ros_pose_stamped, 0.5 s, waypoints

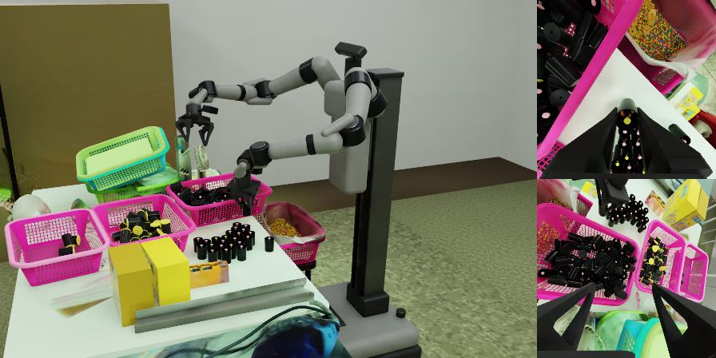R 566 -71 274, 9 58 -81, 85 38 37, 83. L 452 156 96, -17 -19 -97, -71 71 -2, 29. Camera 954 1765 807, -32 -88 -34, -94 34 0
right_pose: {position: {x: 0.5659, y: -0.0709, z: 0.2744}, orientation: {x: -0.478, y: -0.822, z: -0.290, w: 0.113}}
right_gripper: {position: 0.0826}
left_pose: {position: {x: 0.4516, y: 0.1563, z: 0.0958}, orientation: {x: 0.379, y: -0.917, z: 0.055, w: 0.113}}
left_gripper: {position: 0.0292}

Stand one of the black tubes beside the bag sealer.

right_gripper: {position: 0.0836}
left_pose: {position: {x: 0.4442, y: 0.2647, z: 0.1287}, orientation: {x: 0.432, y: -0.894, z: 0.055, w: 0.108}}
left_gripper: {position: 0.0247}
